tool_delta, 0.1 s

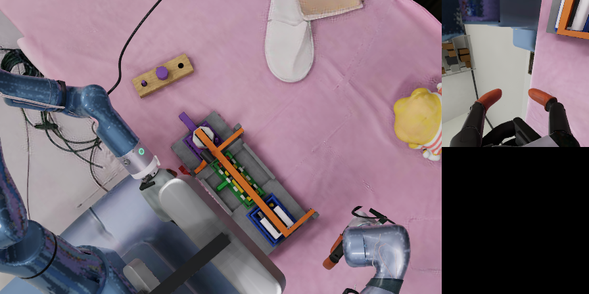R 204 1166 -31, -43 62 -66, 43 78 46, 40, tips 28 99 120, 23 132 140, 4 69 73, -14 77 68, -33 79 67. L -88 1307 101, 28 93 25, 37 13 -92, 66, tips -16 81 132, -4 139 152, 7 71 81, 25 77 72, 45 80 77. Camera 1374, 0 99 15, 100 0 0

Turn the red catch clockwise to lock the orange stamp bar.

R500500500500500500505t500500500i500499500r500500500 L498501501500500502508t500501500i500499500l500500500
